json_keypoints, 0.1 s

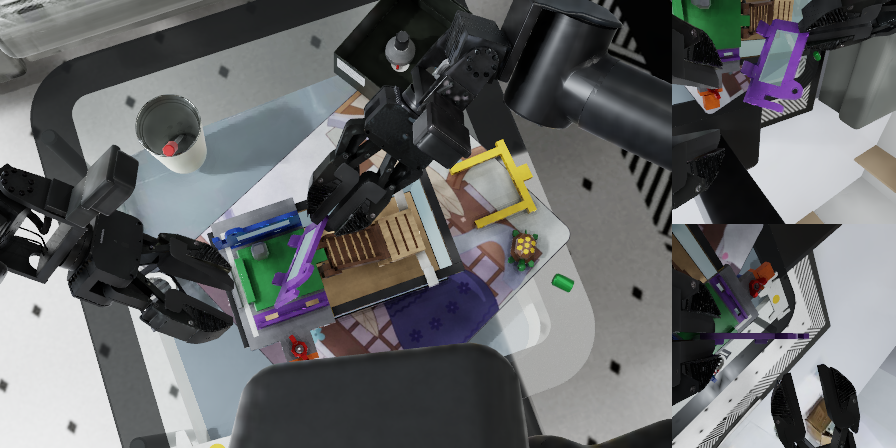R 330 -43 256, -36 76 -55, 68 61 40, 6. L 272 93 284, -50 -66 -56, -84 23 49, 38. Camera 130 16 1174, 20 -7 -98, -33 -94 0
{"right": {"points": [372.8, -134.0, 321.7, 320.7, -51.2, 251.0, 338.5, -35.2, 261.4]}, "left": {"points": [332.3, 172.8, 350.4, 247.7, 99.8, 297.9, 296.6, 86.5, 269.7]}}

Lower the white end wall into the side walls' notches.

{"right": {"points": [369.7, -126.4, 320.7, 315.8, -45.4, 249.8, 330.9, -33.3, 255.0]}, "left": {"points": [317.3, 192.0, 361.6, 231.8, 121.9, 306.5, 279.4, 115.2, 272.6]}}
